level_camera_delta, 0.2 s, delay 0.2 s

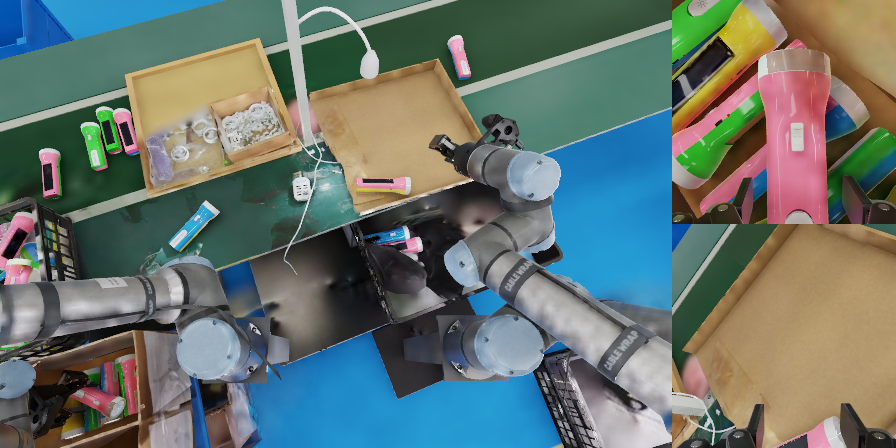R 255 729 466, -24 74 63, 78 53 -32, 55. L -692 1033 -118, 32 95 -2, -34 9 -94, 64. Camera 954, -1 94 35, 100 1 0

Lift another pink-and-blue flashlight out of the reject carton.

R500500500500500500499 L501506502500500500499
